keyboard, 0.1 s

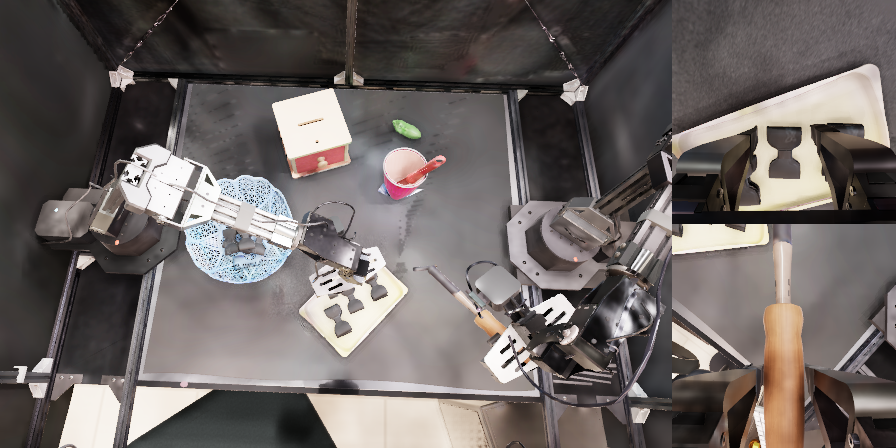R 276 731 61, -5 99 15, 78 -6 62, 29. L 24 939 191, -2 100 0, 91 2 41, 46. Camera 964, 0 94 33, 100 0 0

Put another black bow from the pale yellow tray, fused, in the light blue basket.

R> x29
